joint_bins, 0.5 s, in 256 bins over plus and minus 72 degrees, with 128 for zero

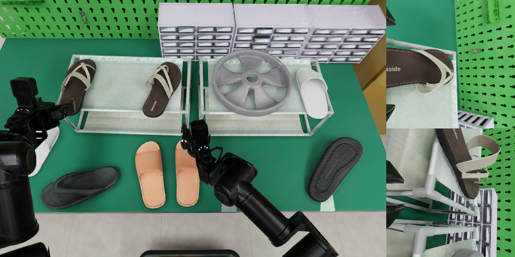R joints -25 -17 46 -96 -44 29 -37, 587 11 159, 90 24 -37, 26 -96 0, 29. L joints -23 33 10 -106 26 74 -6, 604 440 281, 85 4 -52, 1 -100 -6, 96. Camera 153 1 969, 46 0 -89, 2 -100 1

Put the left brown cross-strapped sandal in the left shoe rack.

120 138 129 153 133 120 137 58 123 124 116 152 121 107 127 233
